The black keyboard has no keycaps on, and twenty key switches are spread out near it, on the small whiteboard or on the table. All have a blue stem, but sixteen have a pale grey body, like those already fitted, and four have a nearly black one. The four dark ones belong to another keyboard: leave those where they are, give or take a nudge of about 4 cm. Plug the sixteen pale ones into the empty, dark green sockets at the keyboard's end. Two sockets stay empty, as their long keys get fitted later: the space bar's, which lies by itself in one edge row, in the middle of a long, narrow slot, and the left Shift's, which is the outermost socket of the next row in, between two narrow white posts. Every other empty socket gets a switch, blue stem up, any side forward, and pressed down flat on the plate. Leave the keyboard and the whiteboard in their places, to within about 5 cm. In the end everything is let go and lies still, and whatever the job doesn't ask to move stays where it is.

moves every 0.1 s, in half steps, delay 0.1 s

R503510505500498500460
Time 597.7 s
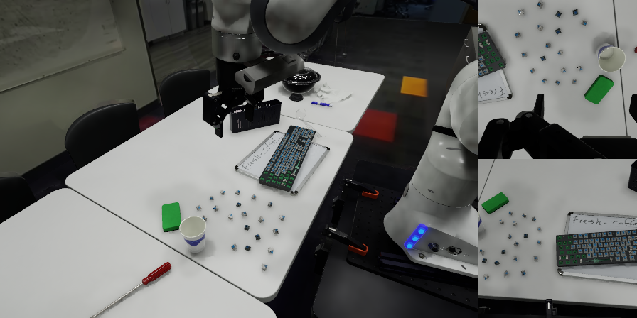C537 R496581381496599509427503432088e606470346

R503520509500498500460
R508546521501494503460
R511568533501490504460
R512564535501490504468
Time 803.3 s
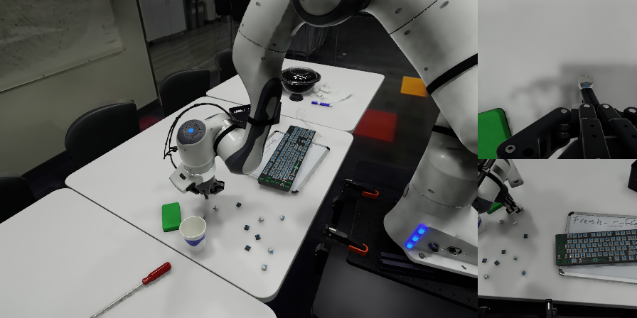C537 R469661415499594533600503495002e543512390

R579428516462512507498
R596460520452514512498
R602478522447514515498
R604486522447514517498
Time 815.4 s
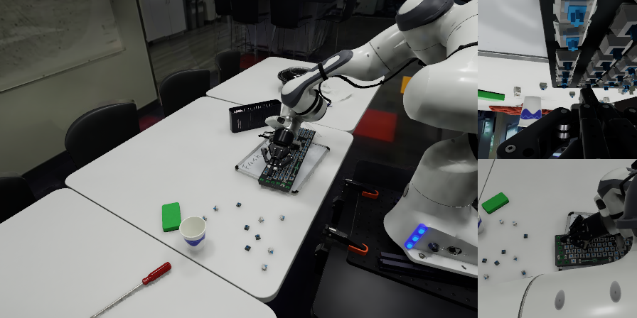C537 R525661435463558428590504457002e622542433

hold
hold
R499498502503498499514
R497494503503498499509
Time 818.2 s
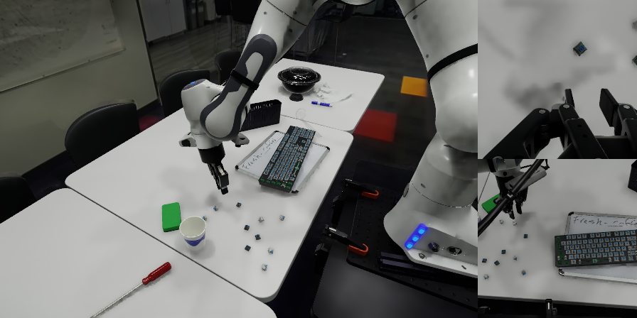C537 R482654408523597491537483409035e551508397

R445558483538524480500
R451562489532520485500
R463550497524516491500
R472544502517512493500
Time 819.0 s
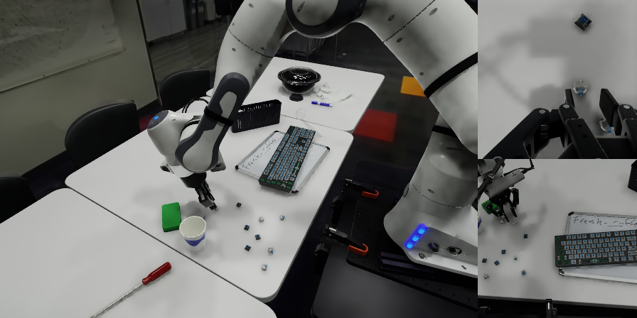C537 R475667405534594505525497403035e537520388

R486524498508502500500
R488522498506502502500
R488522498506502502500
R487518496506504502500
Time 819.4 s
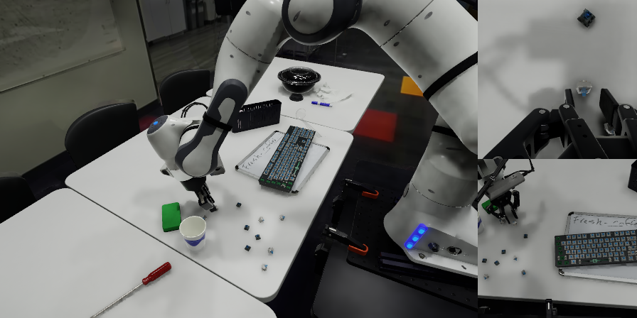C537 R475669406535594506525497403035e536522388

R487516496506502502500
R487510496508502502500
R487508496508502502500
R487504496507502504500
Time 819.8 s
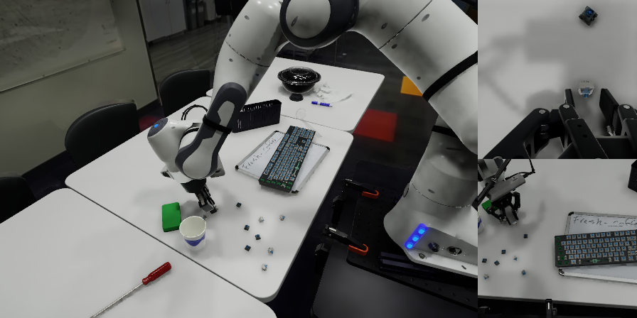C537 R475671406535593506525497403035e536524389

R487504496505504504500
R487504496505504504500
R487504496505504504500
R489504494505502504500
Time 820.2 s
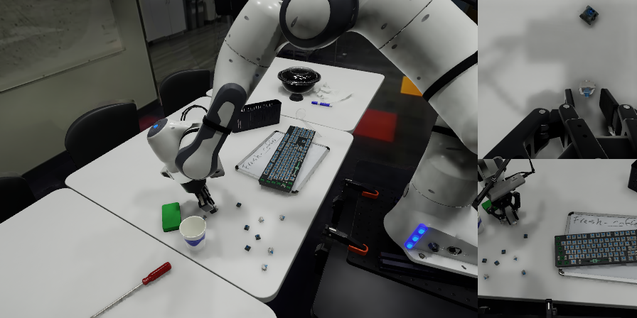C537 R475671406535593507524498403035e535524388

R490504493
R492502491
R495502494
hold
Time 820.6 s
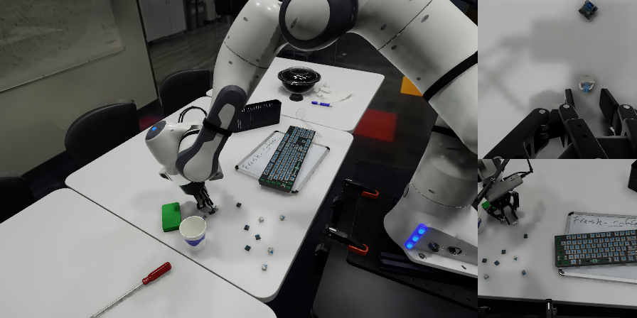C537 R474671405534594509524500403035e535524388

hold
hold
hold
R504500501498500499472
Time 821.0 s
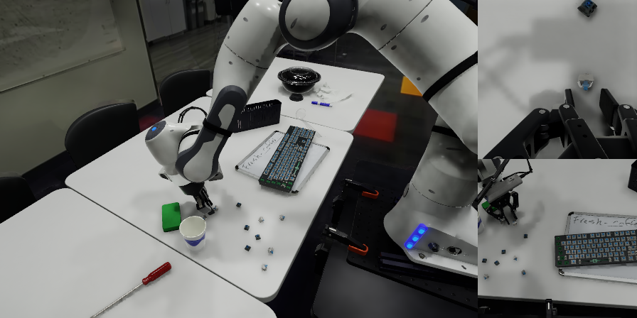C537 R474671405534594509524501403035e535524388

R504502501498500499472
R504500501498500499475
R503500499498500499485
R501500498498500499494
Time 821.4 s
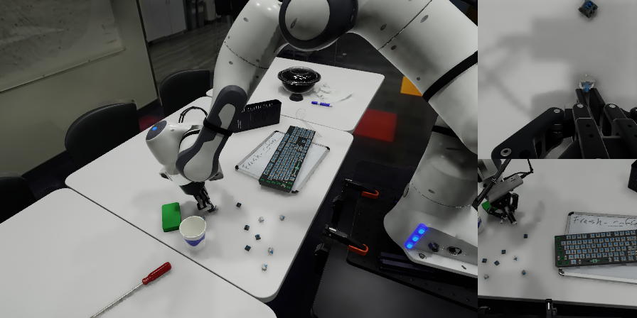C537 R474672405534594508523500403006e535524388

hold
hold
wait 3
R502498501500498500494
R502498501500498500494
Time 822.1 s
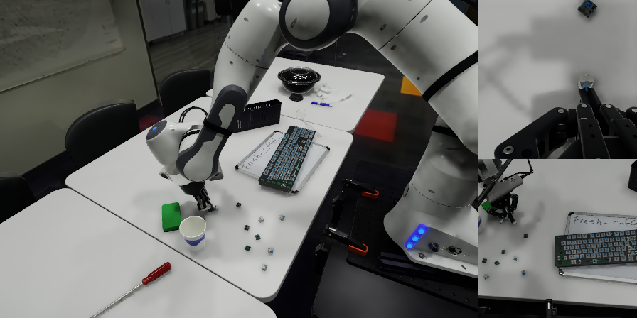C537 R474672405534594508523500403005e535524389

R502498501500500500495
hold
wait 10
R501454498
R501408498
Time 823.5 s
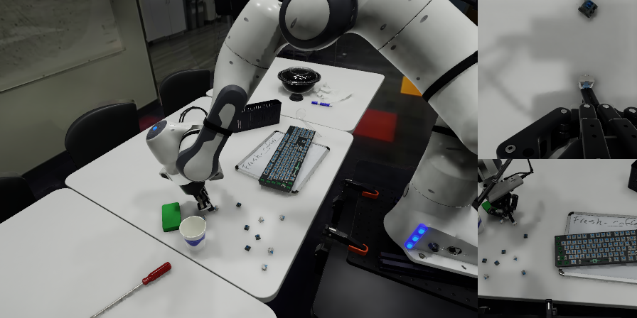C537 R474671405533594508523500403002e536523389

R510384501495496503498
R525372500489494503498
R553402504477486507498
R577436509467480513498
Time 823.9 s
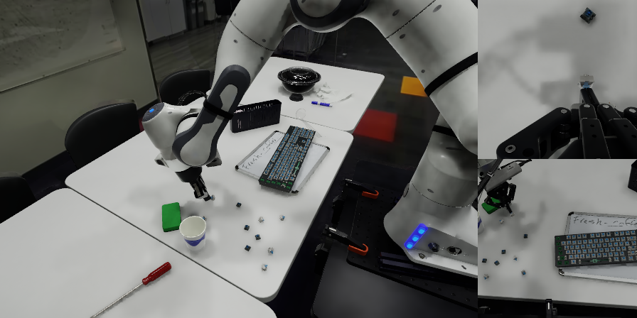C537 R473656407530595506527498404002e542514390

R596468515460476519498
R603486520459476525498
R582492511468482521498
R579490508470482522498
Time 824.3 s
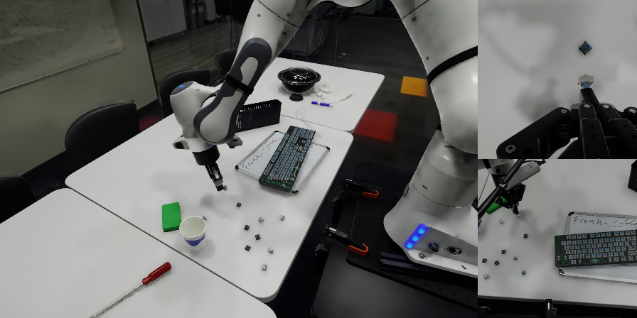C537 R486654412522597491538484409002e553506399

R574488504469478526498
R555486498474482521498
R565486508473482525498
R569488513471480526498
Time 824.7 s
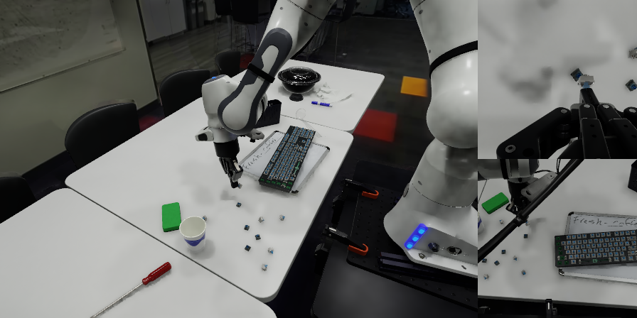C537 R496654415513597480548476416002e565503407

R554488509476482524498
R562488515475482526498
R564490516474480530498
R548490509479484527498
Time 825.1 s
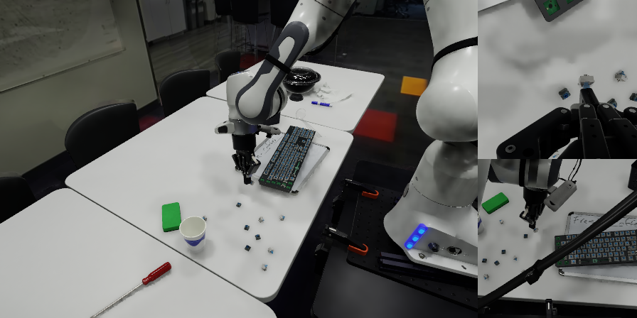C537 R507653418506595468559471425002e577503413

R555494513478484531498
R557496514475482534498
R541498509478486529498
R548500513475484532498
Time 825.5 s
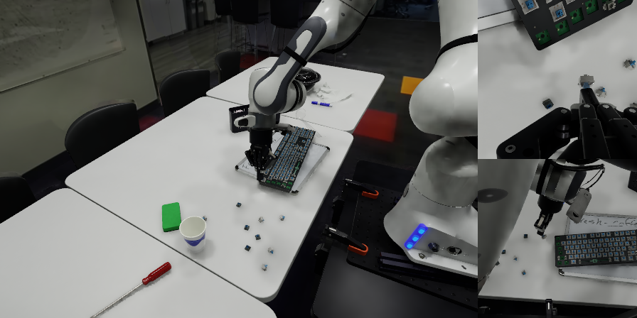C537 R518652422496591459569473433002e591504418

R557498514473482533498
R541496509476484528498
R548496515475484532498
R549496518474484536498
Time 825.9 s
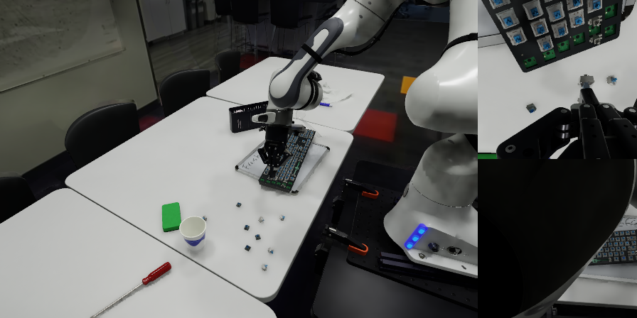C537 R528653424489585449578476442002e604507422

R535494515476486530498
R533498521477488533498
R527502521477488533498
R517502518480490529498
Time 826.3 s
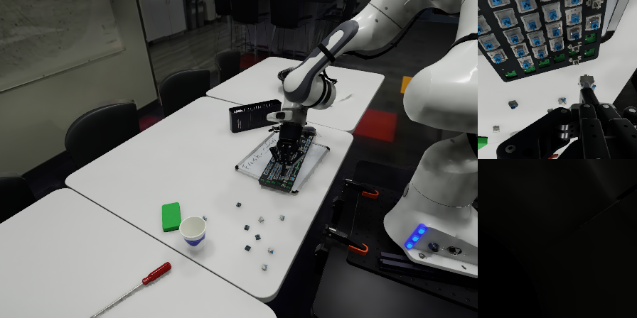C537 R537653426482578440585482450002e615512424

R512508516481492528498
R506510514484494524498
R502510513487494521498
R500508513488496517498
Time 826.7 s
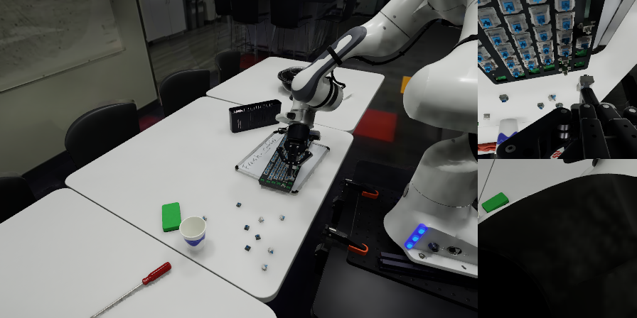C537 R541655428476572435588488454002e622518426

R498508512489496513498
R498510512492496512498
R499514510493496510498
R500512508493498508498
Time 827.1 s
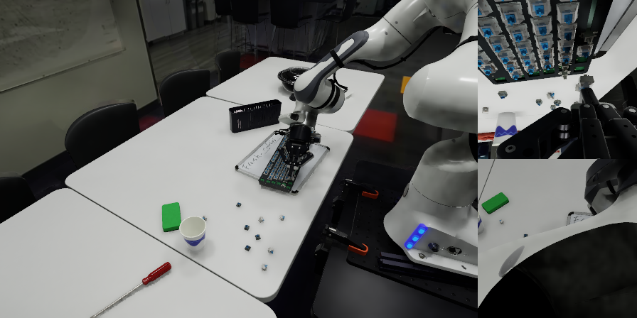C537 R542656428474569433589491456002e625522427

R500512508494498505498
R500512508494498505498
R500510506
R500508506
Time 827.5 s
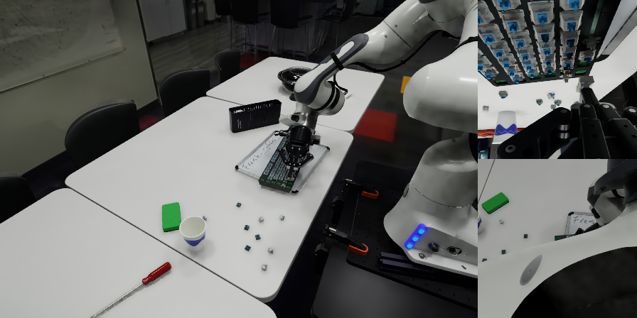C537 R542657429473568432590492456002e625523428

R500506506
R500506506
R500504506
R500504506
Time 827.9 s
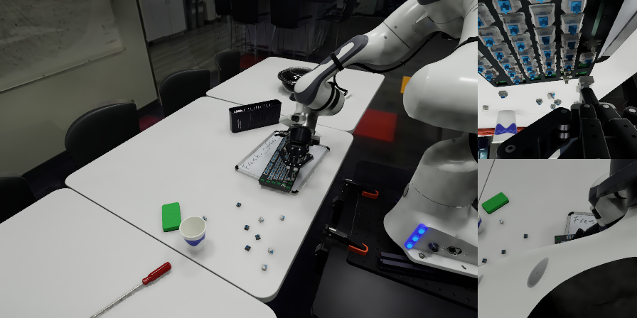C537 R542658429473567431590492457002e625524428

R499504504
R497504501
hold
hold
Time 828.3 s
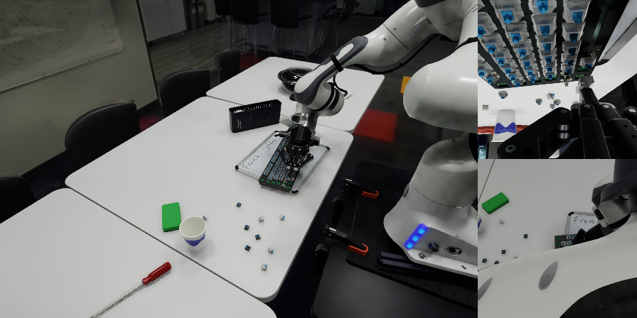C537 R542658429473566431590492457002e625526428

hold
hold
hold
R502498501
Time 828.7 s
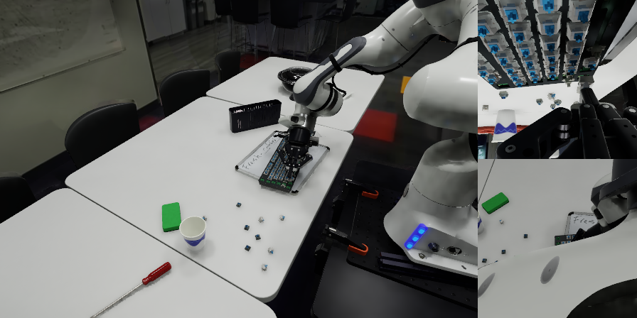C537 R541658429473566430590492457002e625526429

R502498501
R502496501
R502496501
R502496501
R502498501
R502498501
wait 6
R504500493
R509500490500496500498
R509500490
R509500492
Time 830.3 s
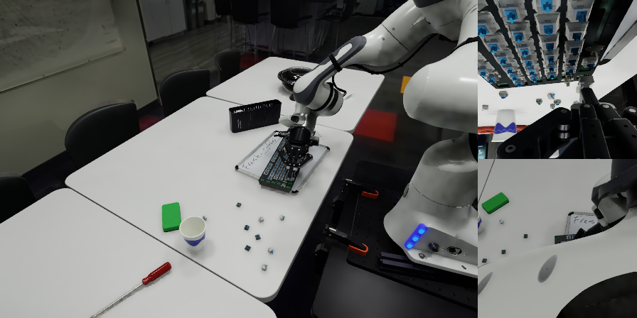C537 R542658429473566430590492458002e625525428

R506502495
R506502495
R505502497
R504502499
